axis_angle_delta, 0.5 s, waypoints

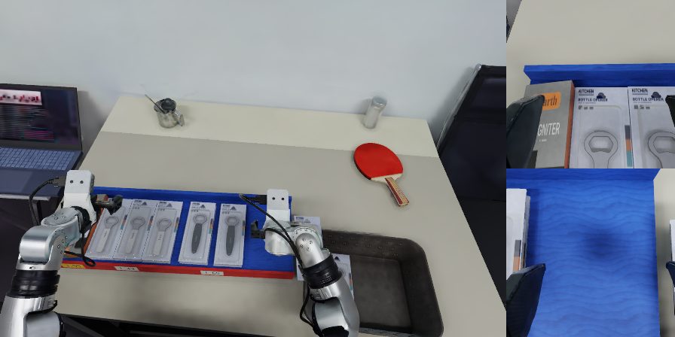R 382 -72 115, 60 4 -80, 7 -100 0, 79. L 382 338 169, 81 8 -58, 6 -100 -7, 79. Camera 23 -37 774, 63 4 -78, 9 -100 3

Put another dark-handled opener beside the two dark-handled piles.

right position: -1.5 -7.0 1.1; rotation: 0.03 -0.99 -0.10 7.5; gripper: 8.0
left position: 0.0 0.0 0.0; gripper: 8.0
